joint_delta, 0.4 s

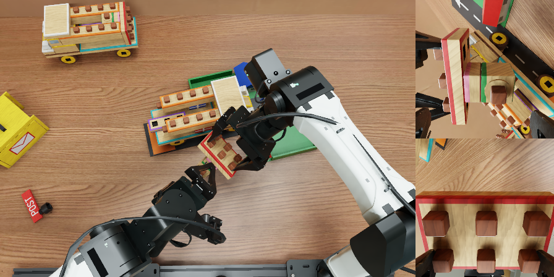R joints 27 100 91 -77 -40 69, 246 -3 216, -23 60 -77, -68 -66 -31, 77. L joints -56 46 38 -29 -19 98, 197 53 213, 70 -44 -56, -24 60 -76, 79. Camera 31 40 899, 34 -1 -94, -2 -100 0

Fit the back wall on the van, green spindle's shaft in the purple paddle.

R500500500500500500459 L524533479556526517499
